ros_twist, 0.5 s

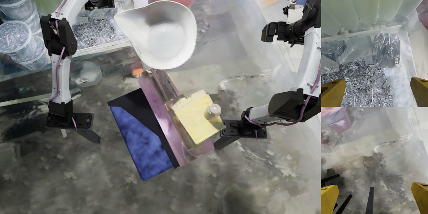R 279 -449 304, 45 -1 -89, -2 -100 0, 94. L 561 302 134, 49 6 -87, 17 -99 3, 84. Camera -262 -20 969, 34 1 -94, 5 -100 1

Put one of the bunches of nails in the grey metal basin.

right_twist: {linear: {x: 0.000, y: 0.000, z: 0.000}, angular: {x: 0.00, y: 0.00, z: 0.00}}
right_gripper: {position: 0.094}
left_twist: {linear: {x: -0.143, y: 0.043, z: -0.003}, angular: {x: 0.00, y: 0.13, z: 0.15}}
left_gripper: {position: 0.084}
